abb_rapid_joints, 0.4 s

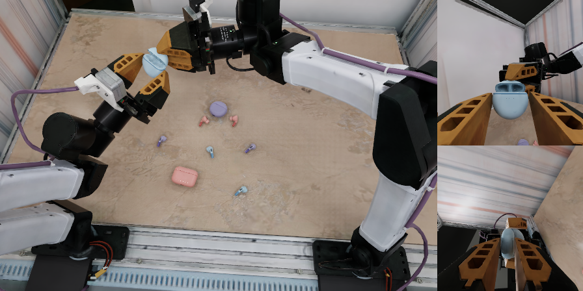R joints 39 108 83 15 -64 71, 289 127 305, -23 97 -8, 19 -4 -98, 19. L joints -21 66 7 83 16 -4, 266 149 289, 71 -58 40, -60 -79 -8, 49. Camera -125 8 716, 48 1 -87, 6 -100 2
T_ROB_R: MoveAbsJ [39.3,108.2,83.5,14.8,-63.6,70.5], vmax, fine, tool0;
T_ROB_R: g_MoveTo 19.0;
T_ROB_L: MoveAbsJ [-21.3,65.8,7.1,83.1,16.4,-4.0], vmax, fine, tool0;
T_ROB_L: g_MoveTo 49.3;

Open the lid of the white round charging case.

T_ROB_R: MoveAbsJ [38.7,109.8,80.1,28.4,-64.9,81.4], vmax, fine, tool0;
T_ROB_R: g_MoveTo 40.2;
T_ROB_L: MoveAbsJ [-21.3,65.6,7.3,82.0,16.3,-4.1], vmax, fine, tool0;
T_ROB_L: g_MoveTo 45.2;
